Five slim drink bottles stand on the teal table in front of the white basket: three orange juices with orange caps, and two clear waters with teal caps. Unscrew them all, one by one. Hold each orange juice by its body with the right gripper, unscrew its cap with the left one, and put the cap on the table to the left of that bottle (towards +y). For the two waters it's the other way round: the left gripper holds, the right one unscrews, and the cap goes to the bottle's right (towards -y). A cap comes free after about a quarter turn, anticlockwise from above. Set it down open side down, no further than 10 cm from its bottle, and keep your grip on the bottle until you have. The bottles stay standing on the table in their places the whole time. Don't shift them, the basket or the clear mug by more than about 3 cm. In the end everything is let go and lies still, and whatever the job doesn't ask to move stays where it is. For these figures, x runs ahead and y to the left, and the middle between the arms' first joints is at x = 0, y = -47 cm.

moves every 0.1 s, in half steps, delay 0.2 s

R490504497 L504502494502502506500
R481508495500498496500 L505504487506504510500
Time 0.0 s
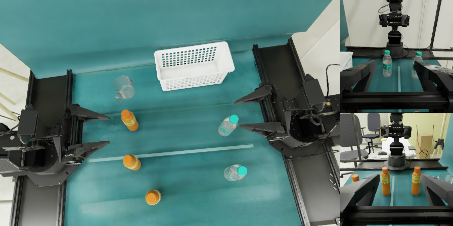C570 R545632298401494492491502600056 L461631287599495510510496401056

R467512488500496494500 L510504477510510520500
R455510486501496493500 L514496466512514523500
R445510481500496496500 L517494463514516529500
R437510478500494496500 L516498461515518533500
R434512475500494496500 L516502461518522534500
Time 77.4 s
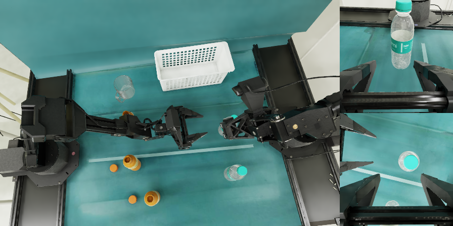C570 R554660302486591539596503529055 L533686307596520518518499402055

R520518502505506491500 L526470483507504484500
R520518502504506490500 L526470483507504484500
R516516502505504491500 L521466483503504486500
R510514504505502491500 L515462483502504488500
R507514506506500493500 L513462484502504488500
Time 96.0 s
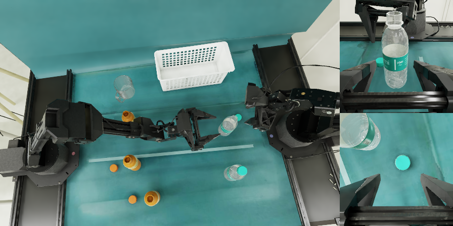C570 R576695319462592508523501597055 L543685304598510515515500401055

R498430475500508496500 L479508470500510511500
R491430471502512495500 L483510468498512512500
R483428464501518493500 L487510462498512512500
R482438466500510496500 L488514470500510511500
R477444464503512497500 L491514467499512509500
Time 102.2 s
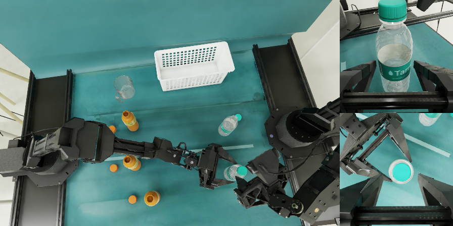C570 R558672264474586545588502548046 L558692264594524475474501403055

R498514512 L509496501
R500512511 L506494504
R500510511 L504492505
R499510509 L502494504
R499510509 L502492504
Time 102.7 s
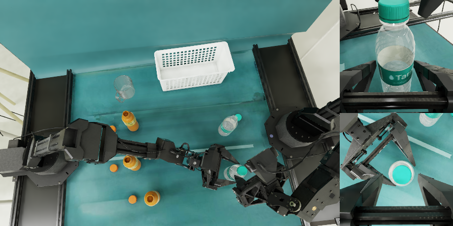C570 R558673265474586544588502548046 L560693264594524475474501403055

R501510508 L502492504
R500510506 L502492504498500496460
R500506504 L502492504498500496460
R501506502 L502494504499500498460
L502494504499500498460
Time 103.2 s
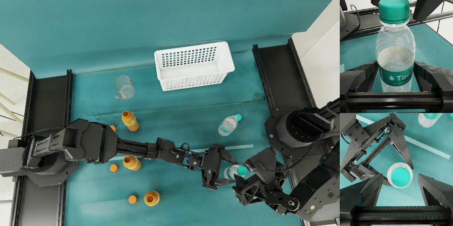C570 R558674266475585545588501547046 L560693264594523475474501404047

L502492504499500498460
L502494504
L502496504
L502496504
L501496502
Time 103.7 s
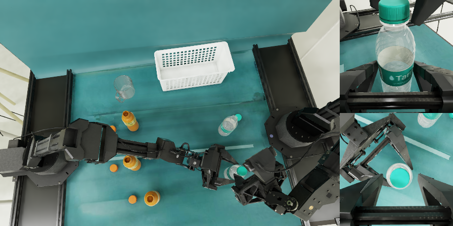C570 R558675266475585546588501547046 L560693264594523474474501404047

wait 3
R500498500500500500460
R500498500500500500460
R500500500500500500468
R500500500500500500472
R500498500500500500472
R500498500500500500472
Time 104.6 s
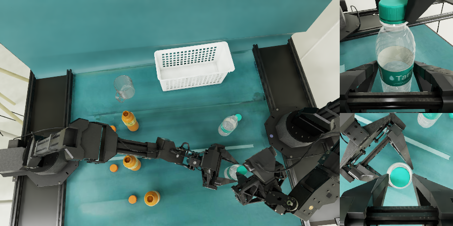C570 R558675266475585546588501547029 L560693264594523474474501404047

R500500500500492500490
R500502500500484500490
R499500498501468502490
R499500498501458502490
R498498496501454502490 L500496496
R498498496499454503490 L500496496
R500500496499452503490 L500498496
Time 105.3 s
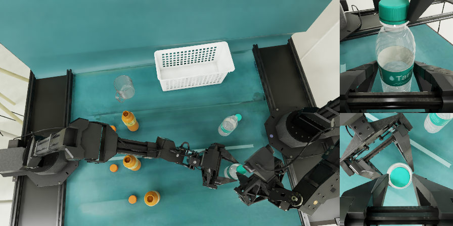C570 R557675266468585541579500562029 L560693265594523475474501403047

R500500494499452503490 L500496496
R500498494501452502490 L500498496
R500498496499454503490
R500498496499454503490
R500498496499456503490
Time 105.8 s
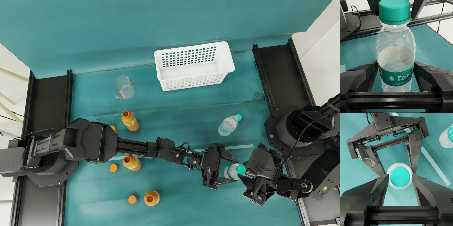C570 R557675266454585526549500587029 L560693264594523475474501403047

R500498496499456503490
R498498496498456501490
R500498496498456501490
R500498496496456502490
R500498496496458502490
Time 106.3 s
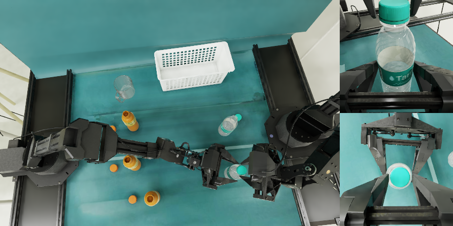C570 R557675266448585511518499598029 L560693264594523475474501404047

R500496496496458502490
R500498496496458502490
R500498496496458502490
R500498496496458502490
R500498496496460502490
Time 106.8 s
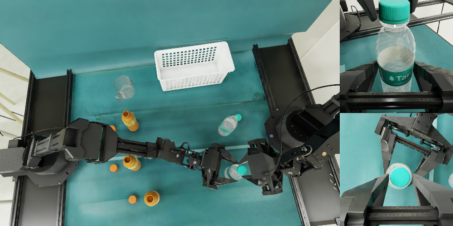C570 R557674265448585490479499598029 L560693264594523475474501403047

R500500496496462500490
R500500496496462500490
R500502496497462499490
R500504496497462499490
R502504495497468497490
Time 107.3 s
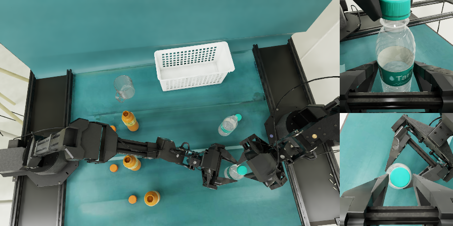C570 R557674265453584475450498586029 L560693264594523475474501403047

R503506497497472497490
R500494496496484495490
R500484496498494494490
R502472495
R499460492
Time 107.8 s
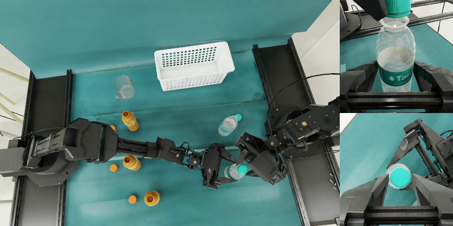C570 R557673265460584464432498573029 L560693265594523475474500403047

R496466491 L497504499
R494474491495500504490 L497504499
R494482490495500504490 L497504499
R494482490495500504490 L498504501
R494484490495500504490 L498504501
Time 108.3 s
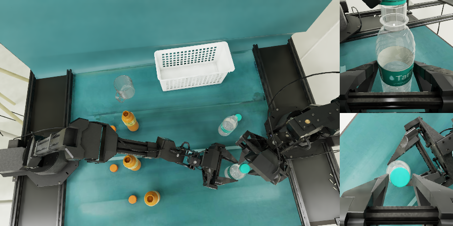C570 R558670266462586466431499573029 L560692264594522474474500404047

R494484490495500504490 L498504501
R494488491494500502490 L499504503
R497492493
R497494497
hold
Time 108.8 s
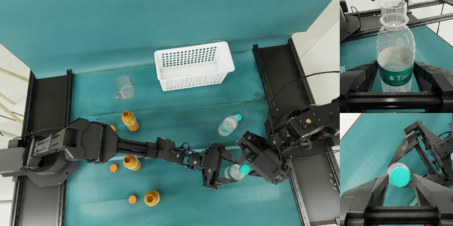C570 R557668265461585464431500573029 L560692264594522475474501404047

hold
hold
hold
hold
hold
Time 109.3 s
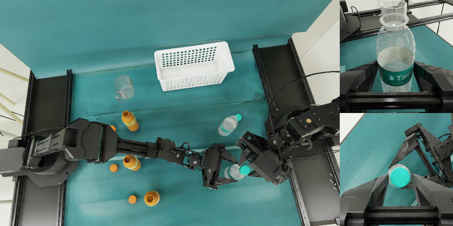C570 R557668265461585463431500573029 L560692264594522475474501403047

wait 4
R513502501500508500490
R525502503500514500490
R542506502500518500490
R553514502502520499490
R552532505502522499490
R550548506502522499490
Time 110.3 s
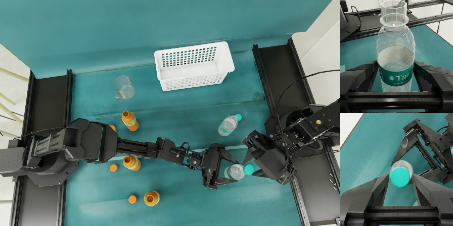C570 R562667265456584467442501581029 L560692264594522475474500403047

R542566507504524498490
R537574506504522498490
R530576505504520500490
R526578505504520500490
R521580504506520500490
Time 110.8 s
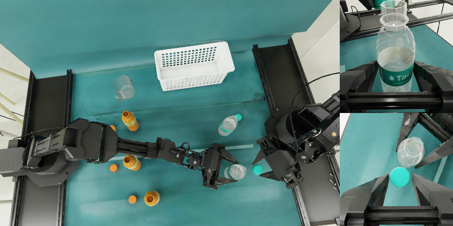C570 R570677266452584475459503591029 L560692264594522475474500403047

R517578506508518499490
R514578507508518499490
R512578508508518499490
R508578510508518499490
R506576510508516499490
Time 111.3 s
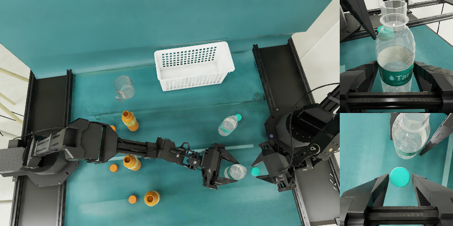C570 R573691265448584485479504598029 L560692264594522475474500403047

R506554510508508499490
R506548510509504501490
R506546510508506499490
R507546512508506499490
R508540514508504499490
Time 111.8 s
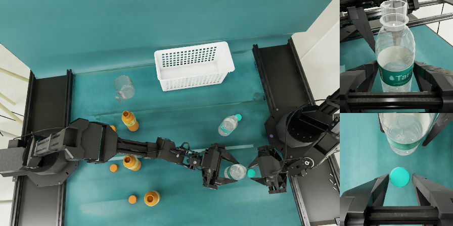C570 R573703265446584493494504600029 L560692264594522475474500403047

R508534514509500501490
R509530516509496501490
R509528516508496499490
R508526514506496500490
R507526517506498500490
